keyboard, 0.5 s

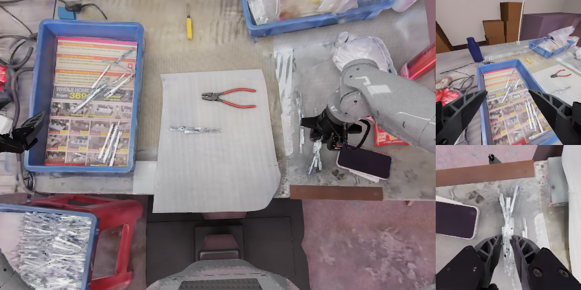R 281 827 192, -3 98 -21, -99 0 15, 19. L -413 619 207, 28 57 77, 94 1 -35, 79. Camera 866, 0 98 21, 100 0 0

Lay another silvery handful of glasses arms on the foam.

R> a29 r5 s1 e6 x19
